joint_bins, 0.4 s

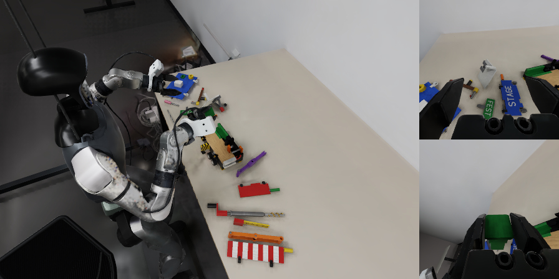R joints -30 -22 27 -27 90 2 -47, 359 -9 224, 91 42 -7, 18 -54 -82, 30. L joints 4 53 25 -32 -62 51 1, 323 231 166, 93 -19 -32, -20 -98 -1, 82. Camera 117 -545 792, 26 58 -77, 92 -40 0

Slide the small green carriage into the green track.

128 128 128 128 128 128 128 0 127 125 119 130 143 120 133 128
